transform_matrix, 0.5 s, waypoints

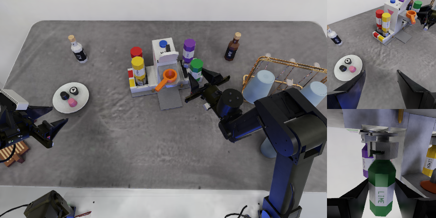R 455 -99 122, 87 50 -1, -50 87 -3, 40. L 234 293 225, 65 -45 -61, -56 -83 1, 58. Camera -1 -3 726, 46 2 -89, 2 -100 -1
right matrix: 0.003 -0.496 0.868 0.455 -0.029 0.868 0.496 -0.099 -1.000 -0.026 -0.011 0.122; gripper: 0.040
left matrix: 0.514 -0.557 0.652 0.234 -0.333 -0.831 -0.446 0.293 0.790 0.012 -0.613 0.225; gripper: 0.058

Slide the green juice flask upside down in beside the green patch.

right matrix: 0.001 -0.495 0.869 0.473 -0.023 0.868 0.495 -0.095 -1.000 -0.021 -0.011 0.114; gripper: 0.000
left matrix: 0.514 -0.559 0.651 0.233 -0.339 -0.829 -0.445 0.293 0.788 0.008 -0.616 0.225
